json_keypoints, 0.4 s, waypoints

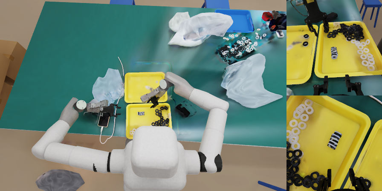R 384 1 83, -25 39 -89, 86 51 -2, 40. L 324 226 114, 2 -87 -50, -100 -3 0, 39. Camera 16 45 1226, 36 1 -93, 0 -100 -1
{"right": {"points": [414.3, -46.0, 189.8, 358.8, -14.3, 83.9, 410.1, 16.2, 82.9]}, "left": {"points": [321.8, 330.3, 173.9, 294.8, 225.5, 114.2, 354.1, 227.0, 114.3]}}

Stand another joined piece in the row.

{"right": {"points": [431.9, -1.2, 212.3, 406.6, -19.6, 92.6, 442.3, 27.9, 92.6]}, "left": {"points": [321.5, 330.2, 173.8, 294.2, 225.4, 114.1, 354.1, 226.9, 114.1]}}
